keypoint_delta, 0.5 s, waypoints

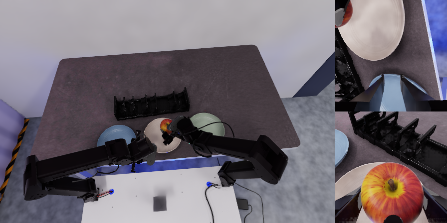R -24 835 421, -62 52 59, 69 -1 73, 68. L -145 810 300, 8 87 48, -18 49 -86, 23. Camera 941, -2 86 52, 100 3 0

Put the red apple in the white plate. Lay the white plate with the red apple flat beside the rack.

R485541492526495530470496471 L477490501496503491499500500
